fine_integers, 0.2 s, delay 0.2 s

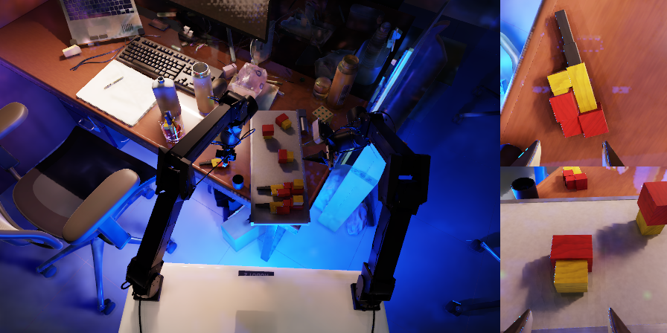R 417 -145 83, 0 86 -51, 100 0 0, 48. L 405 117 66, 1 20 -98, 100 -6 0, 41. Camera -137 27 897, 52 1 -86, 4 -100 1
41719,-14473,8305,-15889,-15985,-9066,4839,40459,11716,6555,-21840,-20490,-2160,4059

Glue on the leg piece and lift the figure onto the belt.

41558,-14541,8028,-15713,-15877,-9043,4868,40348,13745,6135,-28770,-13134,758,3343
